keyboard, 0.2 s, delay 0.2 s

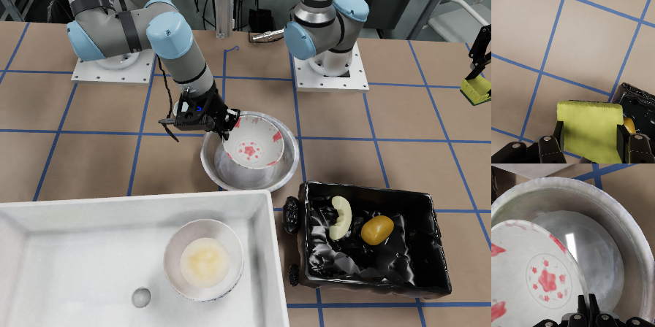R -14 670 470, 33 94 -5, -93 33 16, 6. L 485 431 439, 0 100 1, 36 1 -93, 47. Camera 798, 5 86 50, 100 -6 0

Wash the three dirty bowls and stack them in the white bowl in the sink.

R> f10 x6 L> x40
